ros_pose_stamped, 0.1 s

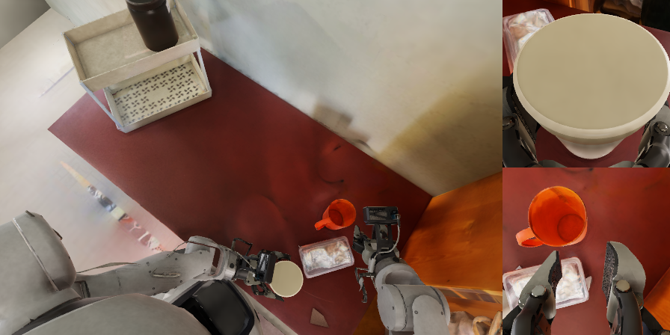R 514 -68 181, 43 51 -75, 76 -64 0, 40. L 287 -31 86, 59 -77 -25, -79 -61 0, 98. Camera 232 51 966, 20 24 -95, 76 -65 0
right_pose: {position: {x: 0.5140, y: -0.0680, z: 0.1813}, orientation: {x: -0.847, y: -0.393, z: -0.323, w: 0.152}}
right_gripper: {position: 0.0396}
left_pose: {position: {x: 0.2866, y: -0.0310, z: 0.0859}, orientation: {x: 0.709, y: -0.348, z: 0.551, w: 0.270}}
left_gripper: {position: 0.0983}

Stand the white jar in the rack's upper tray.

right_pose: {position: {x: 0.5139, y: -0.0679, z: 0.1813}, orientation: {x: -0.847, y: -0.394, z: -0.323, w: 0.152}}
left_pose: {position: {x: 0.2869, y: -0.0285, z: 0.1151}, orientation: {x: 0.709, y: -0.348, z: 0.551, w: 0.270}}
left_gripper: {position: 0.0580}
